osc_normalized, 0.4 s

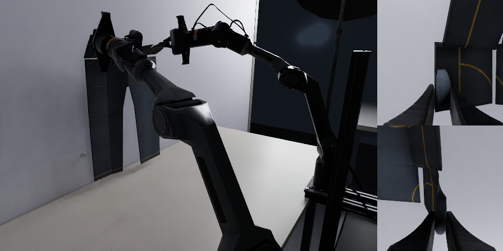R 560 -162 495, 99 -1 -14, 14 1 99, 12. L 614 98 512, 91 -36 18, 20 1 -98, 15. Camera -127 648 513, 56 -77 -30, -81 -59 0

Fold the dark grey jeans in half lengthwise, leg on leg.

[0.000, 0.000, 0.000, 0.000, 0.000, 0.000, 0.88, 0.002, 0.011, 0.002, 0.000, 0.000, 0.000, 0.75]
